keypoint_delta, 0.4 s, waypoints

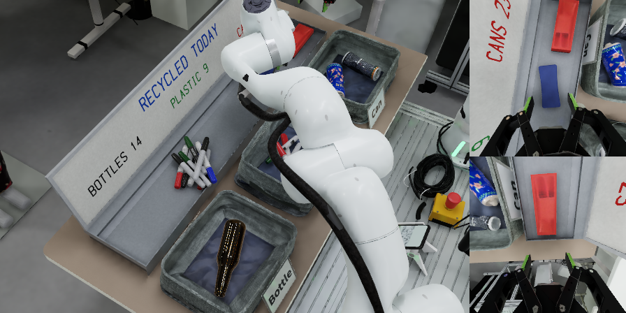R 264 1075 1429, 0 100 0, -86 0 52, 82. L 101 1090 1172, 11 92 39, 96 0 -28, 79. Camera 1199, 1 80 60, 100 -1 0

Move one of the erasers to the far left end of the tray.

R500500500503500498496500502 L504545518504500498495500500
